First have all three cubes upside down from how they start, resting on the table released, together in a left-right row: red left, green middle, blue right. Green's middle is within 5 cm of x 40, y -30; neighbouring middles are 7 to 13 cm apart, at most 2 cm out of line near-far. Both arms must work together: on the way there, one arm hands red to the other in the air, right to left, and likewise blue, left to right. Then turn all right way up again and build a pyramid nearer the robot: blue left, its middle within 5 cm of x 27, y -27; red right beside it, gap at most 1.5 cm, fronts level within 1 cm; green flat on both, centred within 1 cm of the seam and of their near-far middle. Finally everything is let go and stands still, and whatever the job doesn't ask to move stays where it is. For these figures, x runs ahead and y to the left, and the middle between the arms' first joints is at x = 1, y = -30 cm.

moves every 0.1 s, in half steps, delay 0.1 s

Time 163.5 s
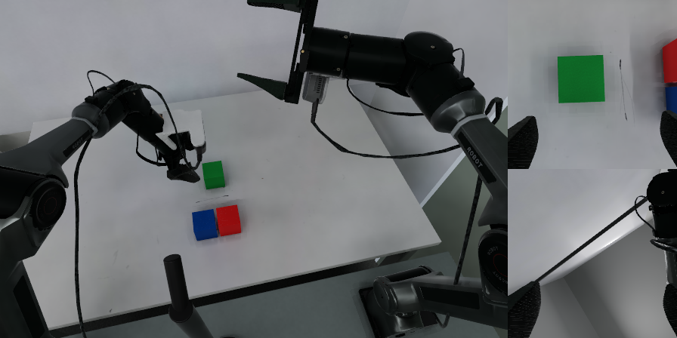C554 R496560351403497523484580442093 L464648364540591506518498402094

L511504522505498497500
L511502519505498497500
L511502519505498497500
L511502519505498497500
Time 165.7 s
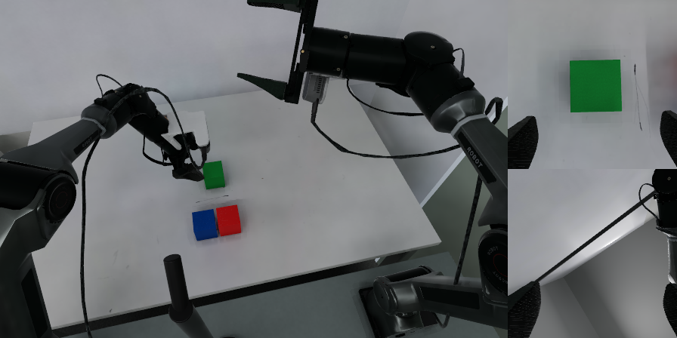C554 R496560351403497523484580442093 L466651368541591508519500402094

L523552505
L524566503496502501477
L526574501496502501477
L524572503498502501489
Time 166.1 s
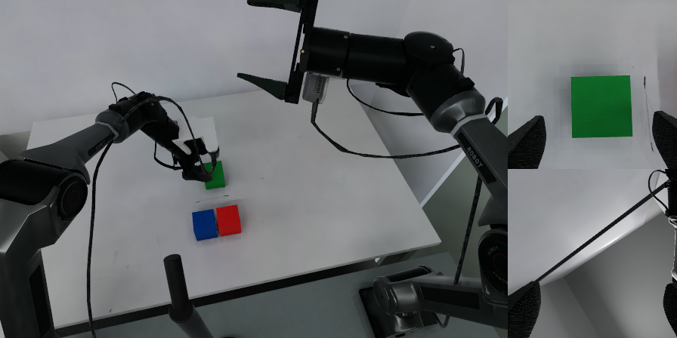C554 R496560351403497523484580442093 L471659369542590509519501402071

L523564501
L513544498498502501460
L505530497497500502460
L498520494497500502460
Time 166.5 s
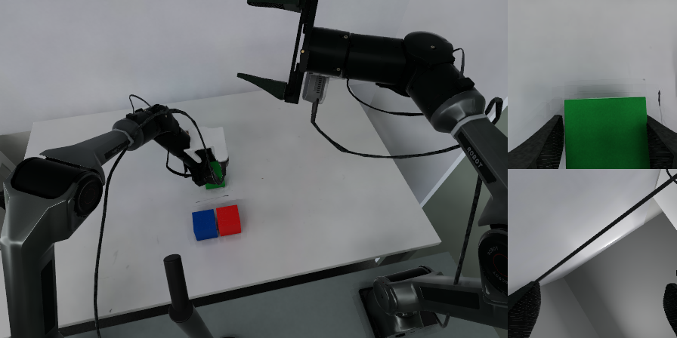C554 R496560351403497523484580442093 L475665370542590509518502402047

L497516495497500502460
L498498494495498493460
L497480492495494486460
L499446488494488475490
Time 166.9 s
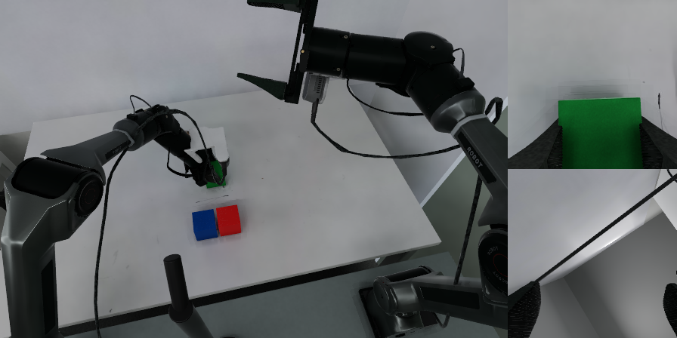C554 R496560351403497523484580442093 L476665370544589509519501402047

L496414488496484466490
L498388484496482459490
L502380479496482456490
L506376474495482455490
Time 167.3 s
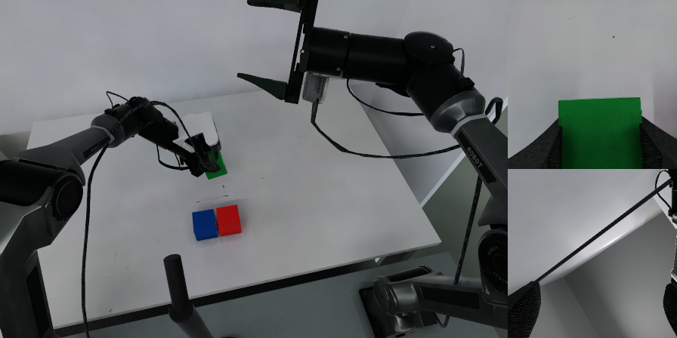C554 R496560351403497523484580442093 L476648369560579515529496404047

L508374473494482453490
L509370471491482453490
L511368470491482453490
L511366467491482453490
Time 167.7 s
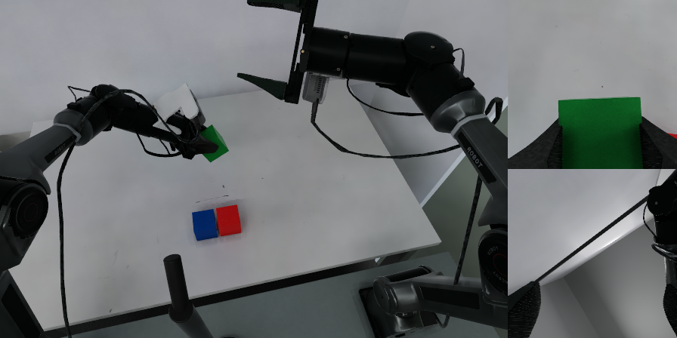C554 R496560351403497523484580442093 L477627367575563523538489408047

L512366469490482451490
L512366469490484451490
L514366471489484449490
L512366472489484449490
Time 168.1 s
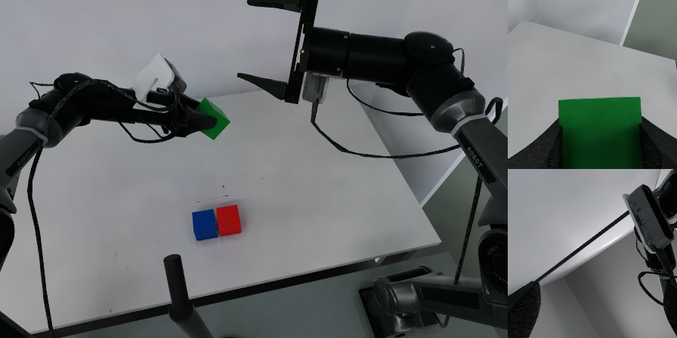C554 R496560351403497523484580442093 L478603363584544532544479412047

L511366475489484449490
L510366476490484451490
L509368481490482451490
L508376487489484454490
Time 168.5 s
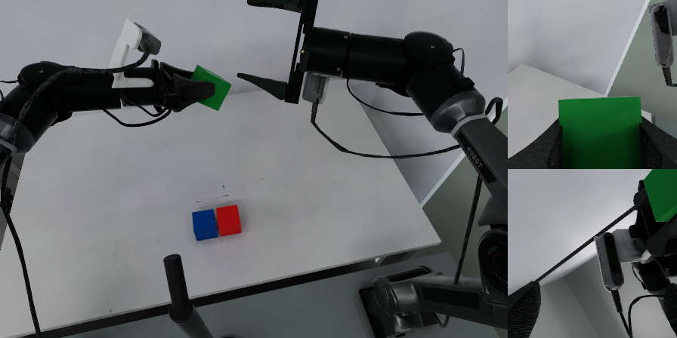C554 R496560351403497523484580442093 L480581358589524540546468417047

L507384493489484456490
L507400495491488463490
L506412498493490466490
L505446504493494476490
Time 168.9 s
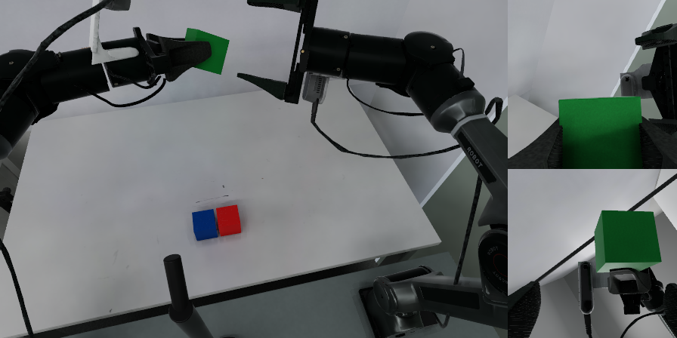C554 R496560351403497523484580442093 L481562355588507547545457422047

L501474509494496485490
L501494512493498490490
L502500513495500493490
L502500513495500493490
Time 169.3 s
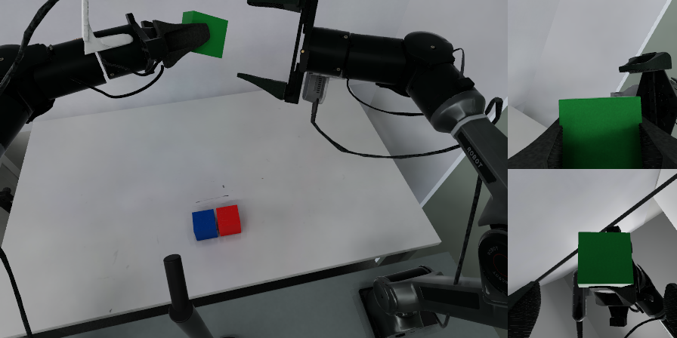C554 R496560351403497523484580442093 L481560355587505548545456423047

L502502513495500493490
L502502513495500493490
L501504512
L501506509
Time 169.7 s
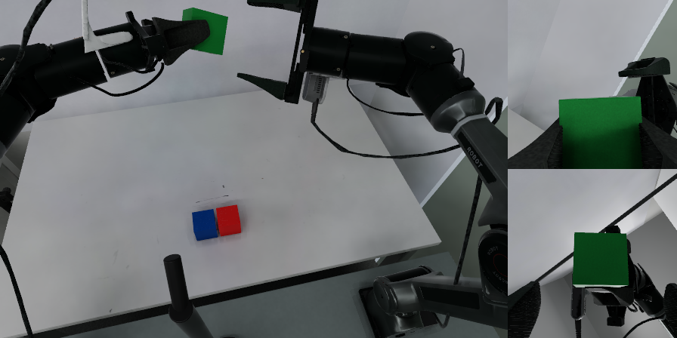C554 R496560351403497522484580442093 L481559356588503548544453423047

L501504504
hold
hold
hold
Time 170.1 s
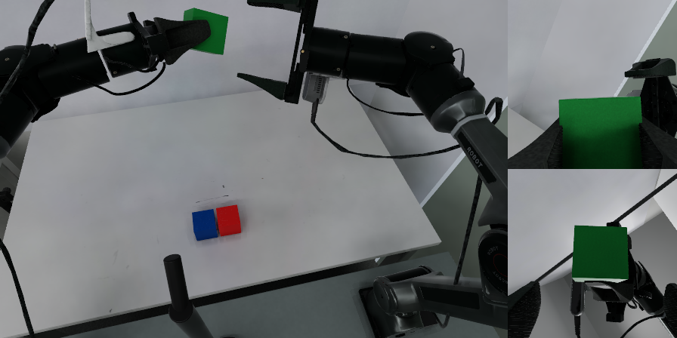C554 R496560351403497523484580442093 L481560356587503548544452424047

R472498505
R443494513
R428492519500502500477
R427490525501504502477
R441490520501504502488
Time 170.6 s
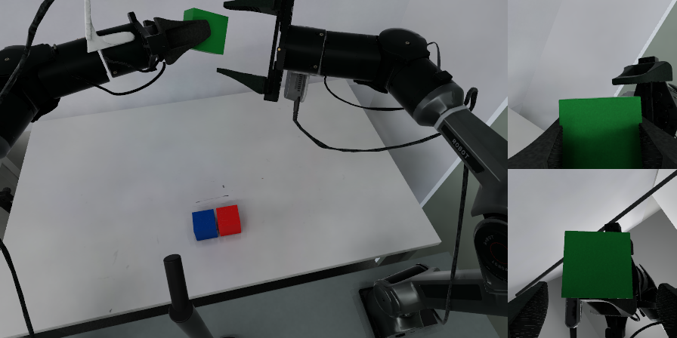C554 R485561354402498521485579441072 L481560356587503548544452424047

R452488515
R473486507504502499460
R487484502506502501460
R496486498506502501460
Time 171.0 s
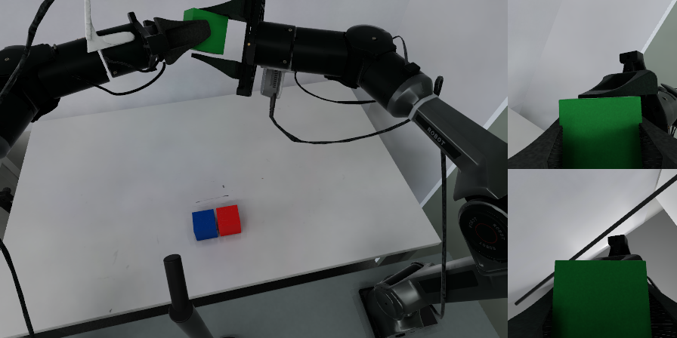C554 R479560356403497522484579440048 L481560357587503549544452424047

R498490494504500499460
R498492494504500499460 L499500498500500500540
R498490494504500499460 L498500497500500500540
R520498493510500490490 L487500492500500500540
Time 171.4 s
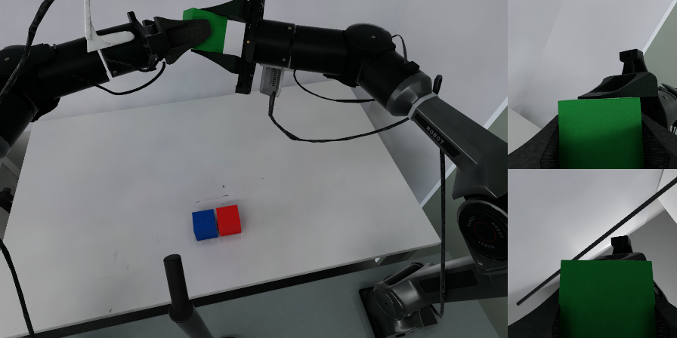C554 R478560356402497522484578440048 L481559357587503549544452424073

R545506495514500482490 L476502487500500503520
R553518492521496471490 L472502481500502503505
R550524487526494464490 L469506478
R539532482528494460490 L471510476
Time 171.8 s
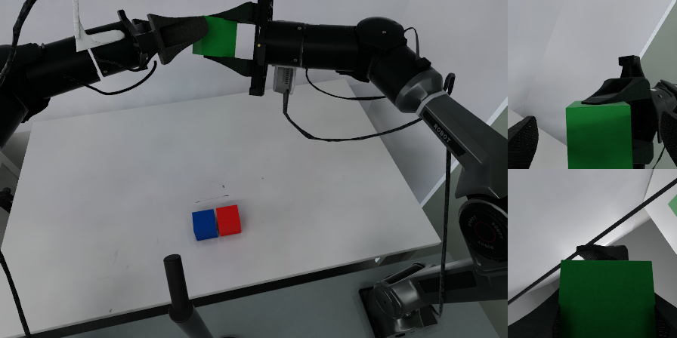C554 R484564356402508520496584446048 L478558355587502549544453423093

R533542484527496459490 L471512479
R527550486527498459490 L473512482
R522554489527498459490 L474512484
R516560491530498459490 L476512483
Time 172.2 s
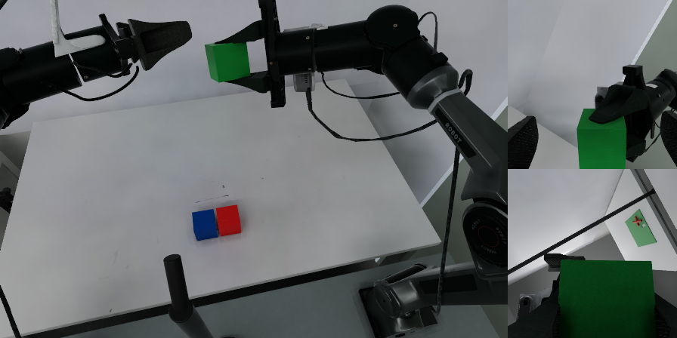C554 R488572353406528517519588457048 L473558352587502549544454423093

R511564487532498458490 L477512485
R504570485532498458490 L478512486
R502578489530500459490 L476512487
R499584496530502459490 L477512489
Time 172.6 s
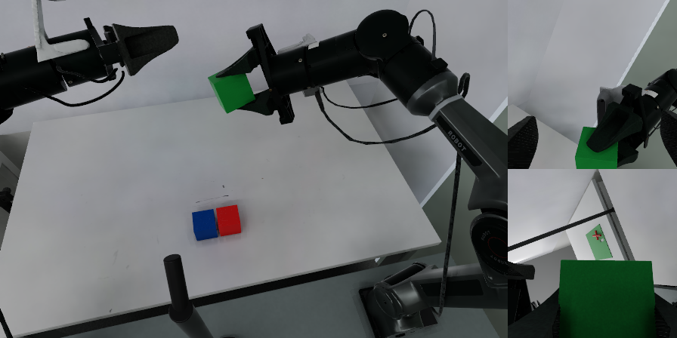C554 R488583347413547516542586471048 L469558349587503549544454423094

R499584498533502460490 L480514489
R497584502533502460490 L481514491
R495582503534504461490 L483514493494500499500
R501554512528506473490 L488512496494500499500
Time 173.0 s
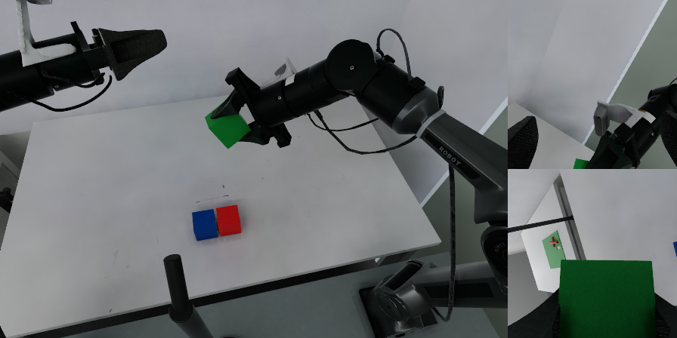C554 R485598343425564518562577484048 L466558348587503549545455423094

R499552513529506475490 L492512499494502499500
R495558513532504472490 L496514501493502497500
R497546517528506478490 L497514502493502497500
R494552519531504475490 L496514505493500497500
